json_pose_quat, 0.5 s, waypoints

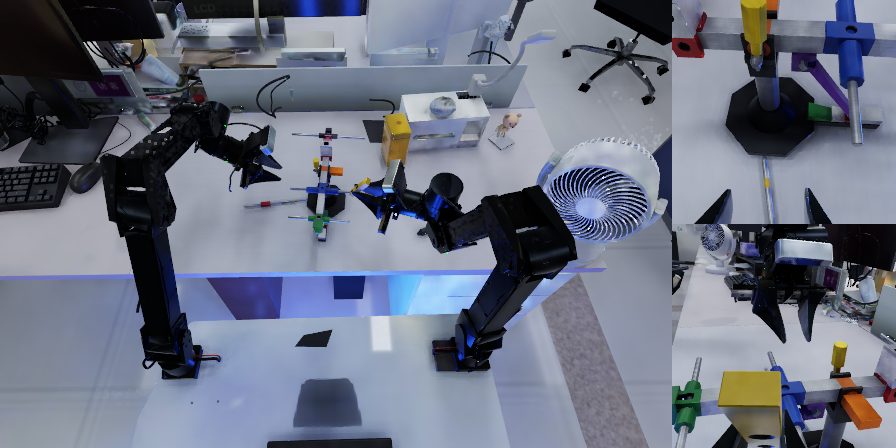R 314 -80 182, 34 94 0, 94 -34 8, 16. L 414 113 135, -3 -79 -62, -100 3 1, 35. Camera -195 -25 835, 54 0 -84, -3 -100 -1
{"right": {"position": [0.314, -0.080, 0.182], "rotation": [0.383, -0.563, -0.427, -0.595], "gripper": 0.016}, "left": {"position": [0.414, 0.113, 0.135], "rotation": [0.318, 0.626, -0.645, 0.302], "gripper": 0.035}}

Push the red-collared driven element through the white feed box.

{"right": {"gripper": 0.000}, "left": {"position": [0.406, 0.200, 0.041], "rotation": [0.314, 0.667, -0.570, 0.363], "gripper": 0.036}}
